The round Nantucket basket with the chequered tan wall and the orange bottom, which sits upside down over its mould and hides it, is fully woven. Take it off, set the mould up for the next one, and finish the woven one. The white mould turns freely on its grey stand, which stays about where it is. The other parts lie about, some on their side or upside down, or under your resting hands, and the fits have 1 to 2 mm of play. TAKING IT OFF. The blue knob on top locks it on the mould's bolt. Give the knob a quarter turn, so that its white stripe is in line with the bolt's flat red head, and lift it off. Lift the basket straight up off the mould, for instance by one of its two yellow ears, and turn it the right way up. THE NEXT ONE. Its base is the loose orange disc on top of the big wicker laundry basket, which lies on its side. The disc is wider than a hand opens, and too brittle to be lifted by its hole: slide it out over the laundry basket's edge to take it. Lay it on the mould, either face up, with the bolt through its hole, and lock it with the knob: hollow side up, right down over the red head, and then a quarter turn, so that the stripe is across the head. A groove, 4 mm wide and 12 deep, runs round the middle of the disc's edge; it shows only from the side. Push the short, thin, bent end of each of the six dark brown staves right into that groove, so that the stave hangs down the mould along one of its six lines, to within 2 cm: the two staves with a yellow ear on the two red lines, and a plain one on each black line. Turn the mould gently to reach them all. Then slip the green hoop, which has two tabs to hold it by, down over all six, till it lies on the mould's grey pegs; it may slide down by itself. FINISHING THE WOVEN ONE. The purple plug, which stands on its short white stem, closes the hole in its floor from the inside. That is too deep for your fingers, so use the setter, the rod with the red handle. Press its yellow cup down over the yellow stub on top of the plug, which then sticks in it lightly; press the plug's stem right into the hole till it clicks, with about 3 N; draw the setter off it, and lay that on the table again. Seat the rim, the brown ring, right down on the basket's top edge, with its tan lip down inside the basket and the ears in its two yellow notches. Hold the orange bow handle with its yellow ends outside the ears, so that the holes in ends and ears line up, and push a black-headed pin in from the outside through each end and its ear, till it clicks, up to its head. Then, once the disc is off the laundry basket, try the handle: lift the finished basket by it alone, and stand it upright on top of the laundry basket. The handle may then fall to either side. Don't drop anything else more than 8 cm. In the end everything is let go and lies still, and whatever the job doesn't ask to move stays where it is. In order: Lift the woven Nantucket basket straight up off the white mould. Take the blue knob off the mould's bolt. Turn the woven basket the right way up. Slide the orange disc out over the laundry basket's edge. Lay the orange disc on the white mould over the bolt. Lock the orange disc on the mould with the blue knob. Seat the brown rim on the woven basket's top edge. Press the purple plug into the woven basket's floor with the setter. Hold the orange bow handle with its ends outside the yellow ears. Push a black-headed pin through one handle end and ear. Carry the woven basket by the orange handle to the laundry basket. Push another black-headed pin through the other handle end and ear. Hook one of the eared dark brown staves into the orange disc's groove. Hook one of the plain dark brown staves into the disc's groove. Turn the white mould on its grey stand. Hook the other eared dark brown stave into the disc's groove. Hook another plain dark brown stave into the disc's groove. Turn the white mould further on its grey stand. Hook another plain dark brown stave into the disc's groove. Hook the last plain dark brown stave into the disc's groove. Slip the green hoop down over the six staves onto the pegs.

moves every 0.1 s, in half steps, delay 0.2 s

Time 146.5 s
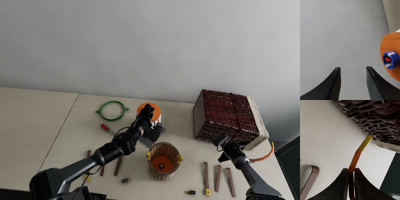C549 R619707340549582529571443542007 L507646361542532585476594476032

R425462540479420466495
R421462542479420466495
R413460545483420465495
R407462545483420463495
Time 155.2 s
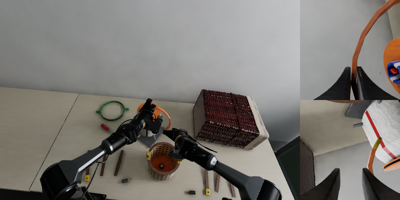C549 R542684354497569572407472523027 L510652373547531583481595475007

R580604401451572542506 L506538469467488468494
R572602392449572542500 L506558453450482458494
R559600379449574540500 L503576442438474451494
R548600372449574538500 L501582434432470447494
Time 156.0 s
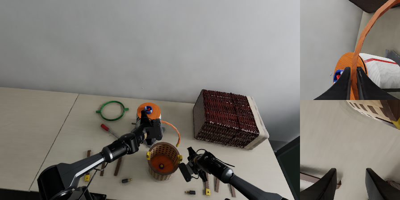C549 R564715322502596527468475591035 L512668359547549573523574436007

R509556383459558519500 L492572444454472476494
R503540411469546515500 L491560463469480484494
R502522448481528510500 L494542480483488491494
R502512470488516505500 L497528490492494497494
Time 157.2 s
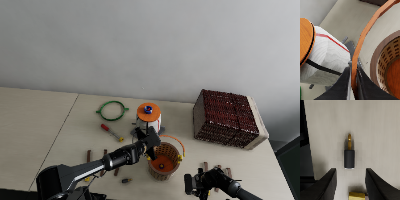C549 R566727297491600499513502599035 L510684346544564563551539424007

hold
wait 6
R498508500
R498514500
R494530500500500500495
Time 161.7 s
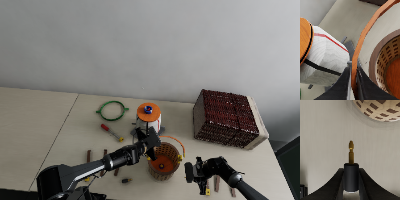C549 R562716312478597506508495600016 L510685346544565562551539423007

R511442557511502511490
R495476533507502507490
R487498515
R487504511
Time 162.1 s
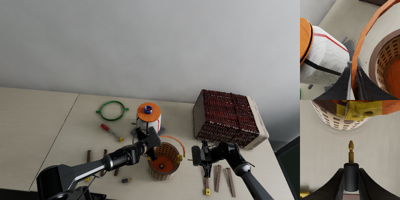C549 R565702325469594516509486599016 L510685346544565562551539423007

R491502509
R494500506
R496500502
R496500502
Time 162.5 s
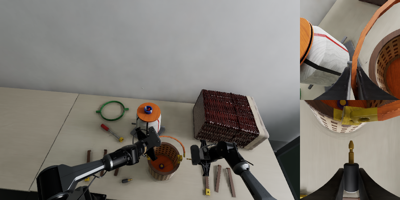C549 R563702326468593517509485599016 L510685346544565562551539423007

R496500502
R496500502
hold
hold
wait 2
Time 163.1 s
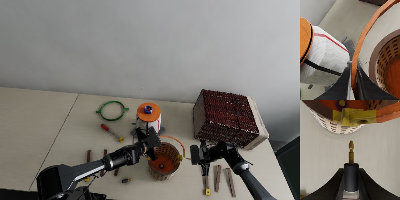C549 R563702326468593517509485598016 L510685346544565562551539423007

L500504500
R502500500 L500506500
L500512498
L500518498500500502494
R498498498 L502522498
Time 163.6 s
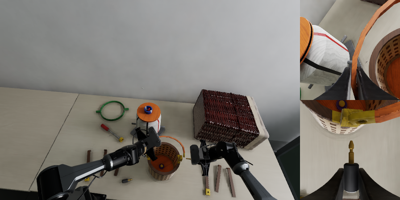C549 R563702326468593517510485598016 L510685346543565563551540424007

R496498498 L504522500
R496498498 L504518500
L502516500
L502516498
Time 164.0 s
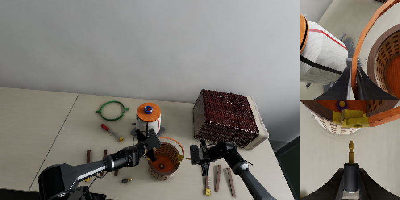C549 R563702326468593517510485598016 L510688346543565563551540424007

L502516500
L502516500
L502512500
L502508498
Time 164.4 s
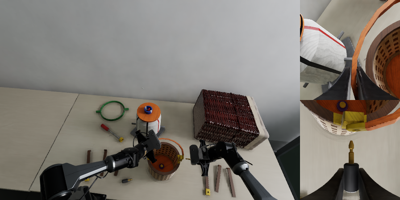C549 R562702326468593517510486598016 L510691346543565563551541424007

L502504498
hold
hold
hold
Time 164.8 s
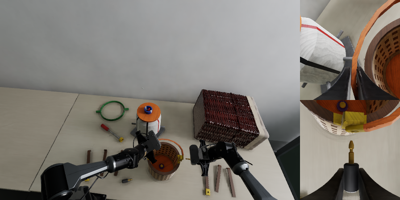C549 R562702326468593517510486598016 L510692346543565563551541424007

R498498502 L504502500500504498494
R496498502 L506502500500506496494
R494498502 L504502500
R494498504
R498498506
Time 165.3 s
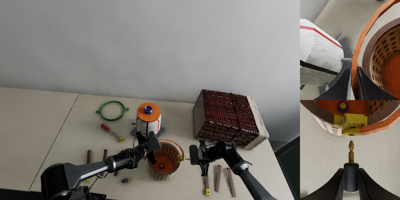C549 R562702326468593516510486599017 L511693345545565562549540423007

R500498506
R502498506
R502498506
R502498506
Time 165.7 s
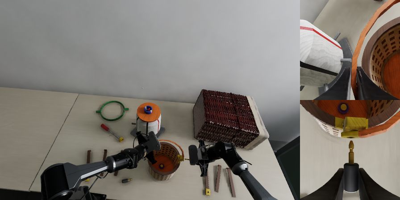C549 R561702326467593516510486599017 L511693345545565562549540422007

R500498506
hold
hold
hold
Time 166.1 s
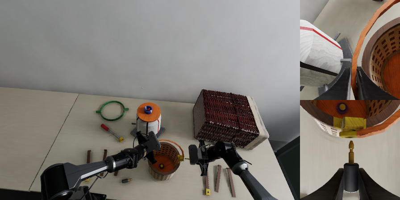C549 R561702326468593517510485598017 L511693345545565561549540422007

hold
R500502500 L500498502
L498498502
L498498502
L498496502500498500494
L498498502
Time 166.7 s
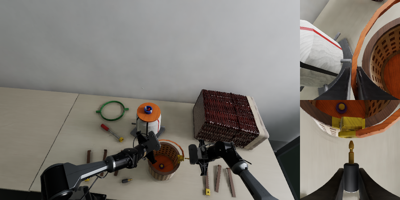C549 R561702327468593517510485598017 L511693345546564561549540422007

L498498502
L498498502
L498498502
L498498502
L498498502
L496498502
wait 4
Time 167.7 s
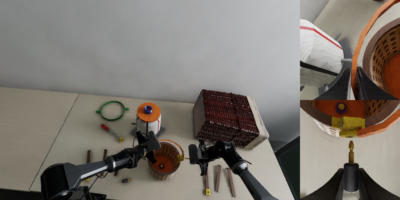C549 R561702327468593517510485598017 L511693346545564562549540422007

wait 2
R498502498
R496502496
R494504496
R490502497
R486500499
R486500501
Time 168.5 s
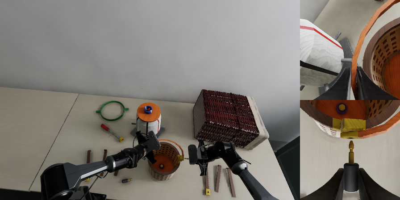C549 R560702327468593517509485598017 L511693346545565562549540423007

R486500503
R486498503
R484496505
R486496505
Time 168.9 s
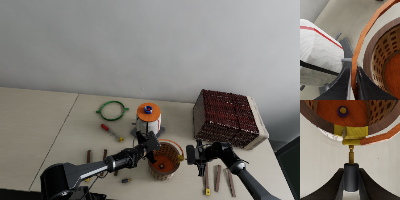C549 R558702326468593517510486599017 L510693346545565562549540423007

R490496503
R494496502
R496498502
R496498502
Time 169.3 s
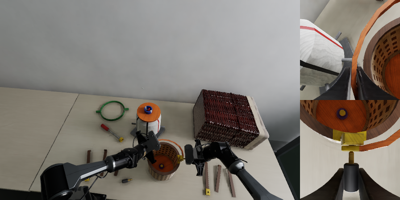C549 R557702327468593517510485598017 L510693346545565562549540423007

R496498502
hold
hold
hold
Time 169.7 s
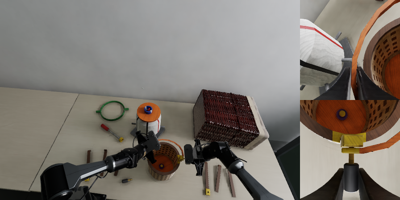C549 R556702327468593517510485598017 L510693346545565562549540423007

hold
R498500500
R494500500
R488500501
R484500501
R486500501
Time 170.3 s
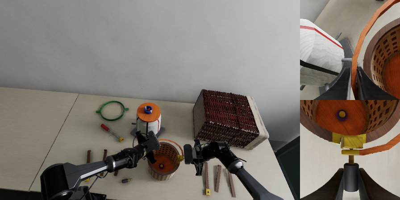C549 R555702327468593517510486598017 L510693346545565562549540423007

R486498503
R484498503
R482498501
R484498501
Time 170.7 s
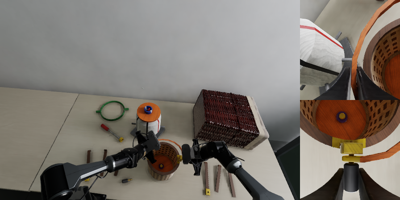C549 R554702327469594517510485598017 L510693346545565562549540423007

R482498501
R484500501
R484500499
R484500499
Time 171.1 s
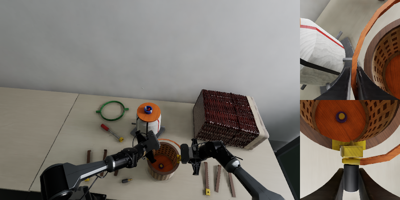C549 R553702328471594517510485598017 L510693346544564562550540423007

R484500499
R486500499
R486500499
R486500499
R484500499
R486500499
R486500499
R486500499
R486500499
R486500499
R492500499500500502515
R500500500500500500515
R508494497500500500511
R518488499
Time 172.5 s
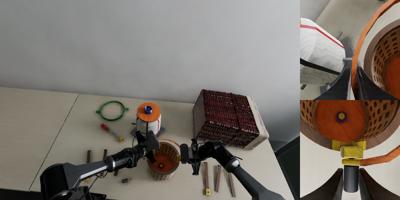C549 R553702327471594517509485598024 L510693346545564562550540423007

R527476492498508502500
R533464487496514506500
R517458483489534515500
R499460484482550524500
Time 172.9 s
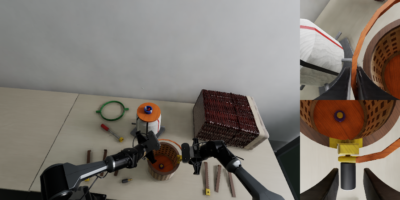C549 R555701328471594518512485598030 L510693346545564562550539423007

R481462485474568532500
R471462488471576536500
R465464491469580537500
R463464493467580537500
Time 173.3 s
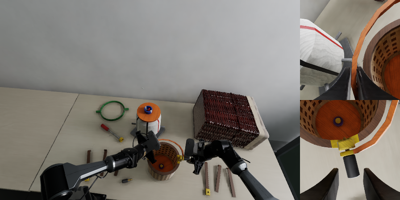C549 R555695326466593516539498592030 L510693346545564562550539423007

R463466495465580539500
R462466499465580539500
R462466503465578539500
R463466509465578539500
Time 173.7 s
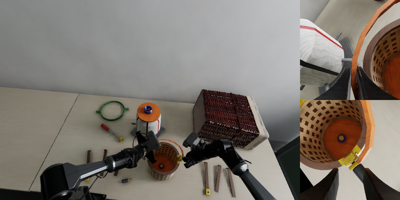C549 R550691326458589517574524563030 L510693346545564562550539423007

R463468515465578541500
R463470519465578541500
R464472523463576541500
R466474525463576541500
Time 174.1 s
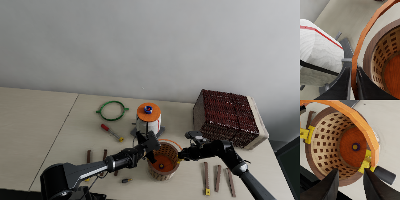C549 R545688327450584519586547518030 L510693346545564562550540423007

R468478529461574541500
R468480531459574541500
R469482535459574543500
R471484536459574543500
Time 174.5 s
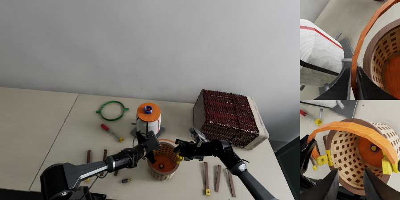C549 R540685331443578525572562470030 L510693346545564562549540423007

R473486540459572543500
R475488542457572544500
R477492544459570543500
R481492544461568543500
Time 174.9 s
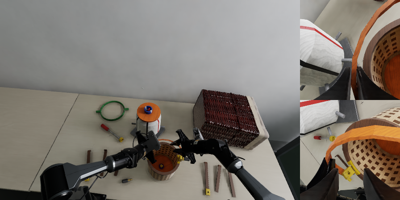C549 R535684337439572532538562431030 L510693346545564562549540423007

R487492535471552536500
R490494527478540528500
R493496515487522517500
R497498508495512508500
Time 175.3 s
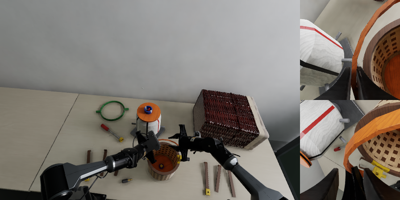C549 R533684343437567540499550413030 L510693346545564562549540423007

R498498502498504504500
R500496502
hold
hold
